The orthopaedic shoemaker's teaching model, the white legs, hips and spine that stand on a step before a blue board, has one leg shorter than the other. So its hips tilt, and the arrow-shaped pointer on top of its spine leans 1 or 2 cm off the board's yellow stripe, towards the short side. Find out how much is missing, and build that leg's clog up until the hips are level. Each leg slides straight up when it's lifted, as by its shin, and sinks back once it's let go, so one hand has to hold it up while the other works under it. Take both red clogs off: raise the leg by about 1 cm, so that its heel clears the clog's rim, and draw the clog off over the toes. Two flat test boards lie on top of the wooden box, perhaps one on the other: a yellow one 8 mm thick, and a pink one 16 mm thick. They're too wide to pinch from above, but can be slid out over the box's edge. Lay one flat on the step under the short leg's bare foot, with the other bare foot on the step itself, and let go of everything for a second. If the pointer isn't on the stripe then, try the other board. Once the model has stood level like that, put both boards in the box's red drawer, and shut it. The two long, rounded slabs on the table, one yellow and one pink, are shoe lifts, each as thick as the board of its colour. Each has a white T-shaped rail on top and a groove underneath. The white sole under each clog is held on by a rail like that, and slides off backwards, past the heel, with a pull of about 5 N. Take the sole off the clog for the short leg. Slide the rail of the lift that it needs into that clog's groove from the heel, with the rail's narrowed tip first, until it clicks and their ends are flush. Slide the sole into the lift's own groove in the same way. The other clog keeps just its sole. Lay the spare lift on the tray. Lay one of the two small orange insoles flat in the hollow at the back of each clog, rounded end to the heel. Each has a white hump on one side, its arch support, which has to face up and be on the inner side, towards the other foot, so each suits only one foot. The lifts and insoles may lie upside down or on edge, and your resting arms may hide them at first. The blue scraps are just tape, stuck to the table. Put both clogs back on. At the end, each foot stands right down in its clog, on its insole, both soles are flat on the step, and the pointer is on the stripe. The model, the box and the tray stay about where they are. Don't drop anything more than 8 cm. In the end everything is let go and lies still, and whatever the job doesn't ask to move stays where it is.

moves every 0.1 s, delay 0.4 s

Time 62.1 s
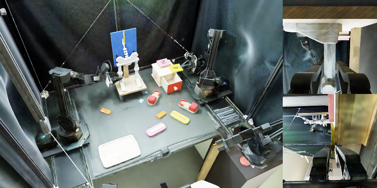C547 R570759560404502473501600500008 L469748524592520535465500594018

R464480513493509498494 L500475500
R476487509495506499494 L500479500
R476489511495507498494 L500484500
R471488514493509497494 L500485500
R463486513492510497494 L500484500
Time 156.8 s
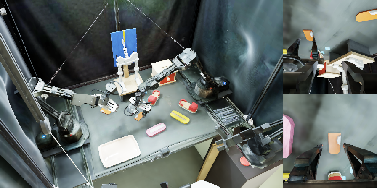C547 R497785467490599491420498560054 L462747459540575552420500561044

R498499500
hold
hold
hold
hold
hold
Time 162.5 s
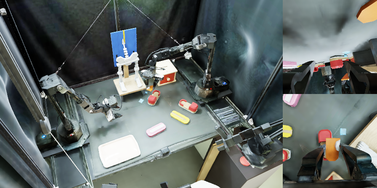C547 R515764507481590462412501547036 L468777471574557536468482593054

R520513507494501503490 L488501507498520502500
R514510502496501501490 L481499510497521503500
R509506500 L477499511496521504500
R505503499 L472496510496522504500
R504503499 L469494511496522504500
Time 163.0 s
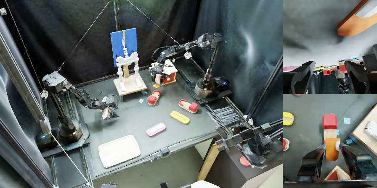C547 R526768516473584452411498546036 L464780473577561517491484598054

R504503499 L479495507497514503500
R505503499 L481495507497511503500
R503502500 L482495506497511502500
R502502499 L481494508497509502500
R501501500 L486494508497506501500
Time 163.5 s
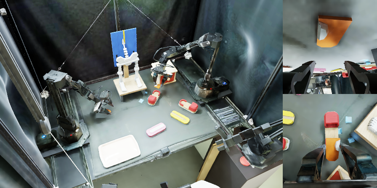C547 R527769517472583451412497547036 L452780477573567489523491597054

L490498506498505501500
L492501505498503501500
L493502505498502500500
L494501505499502500500
L496500505
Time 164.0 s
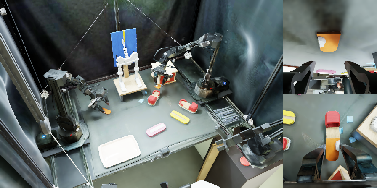C547 R528769517472582451412498547036 L444779478567570475539497592054

L499501504
L501503504
L501504504
L501501504
L502498504
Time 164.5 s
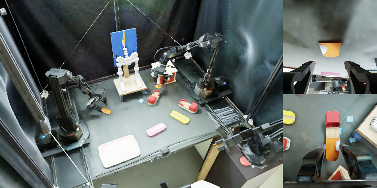C547 R528769517472582451412498547036 L441781479563571470543500590054

L502497504
L502497504
L502497504
L501498503
L501498502
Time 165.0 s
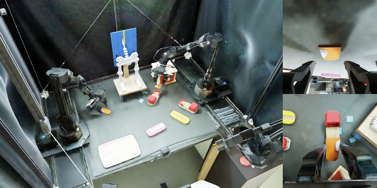C547 R528769517472582451412498547035 L440783479563571469544500590054

hold
hold
hold
R496501494497499502490
R492501487494497504490
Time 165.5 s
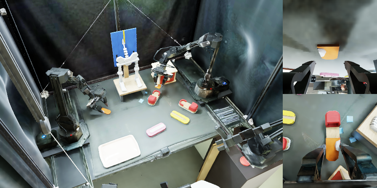C547 R528769517472582451412498547035 L441782480564571471542499591054

R486502478489497507490
R482503471485496509490
R486505475487497508490
R491506481490498505490
R495507487494499502490
R497507491496499501490
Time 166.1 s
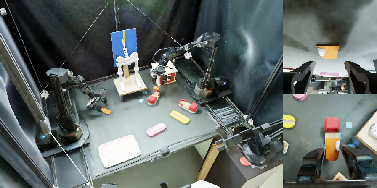C547 R525770513469576443410496544036 L441782480565570471542499591054

R498507493
R498507496
R500505496
R502504496501499500490
R504503496502499499490
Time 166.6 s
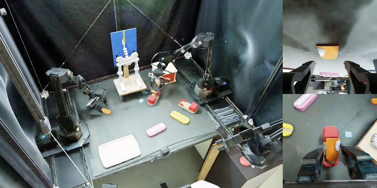C547 R521773507465566434410495543035 L441782480565570471542499591054

R505503496503499499490
R503502497504499498490
R502502499506499497490
R502503500510499496490
R501505501513499495490
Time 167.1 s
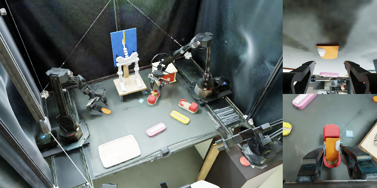C547 R521775507465567434410495543036 L441782480565570471542499591054

R501505501516499493490
R502507503517499492490
R501507503517498493490
R500506502517498494490
R498504501516498495490
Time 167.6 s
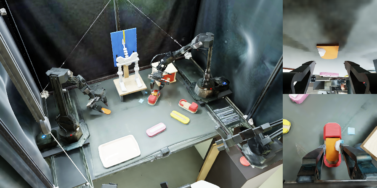C547 R522777507470576443410497543036 L441782480565570471542499591054

R498503501515498496490
R497503501514498496490
R496503500513498496490
R496503499513498496490
R496503499513498496490
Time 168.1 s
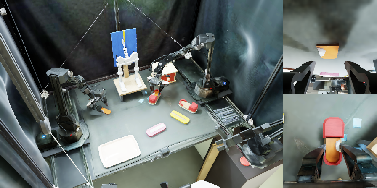C547 R524782509482591463410499543035 L441782480565570471542499591054

R495502499510498497490
R496501499508498498490
R496502498505499500490
R496501498503499501490
R496502498
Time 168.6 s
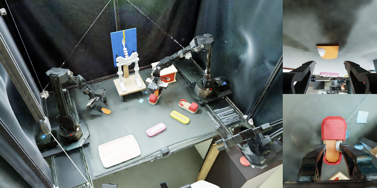C547 R525784510490598480409500542035 L441782480565570471542499591054

R496501498
R496501498
R496501498
R496501498
R496501499
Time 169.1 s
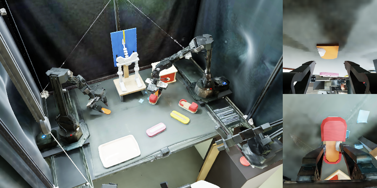C547 R525784511492599485409499542035 L441782480565571471542499591054

R496501498
R497502499
R496501498
R496501499
R496501498
R496501498 L500503501
R496501498 L500506501
R496501498 L500507501
R497502499 L500509499
R497502498 L500510498
R497502498 L500510498
R496501498 L500509498
R496501498 L500509497
R496501498 L500509497
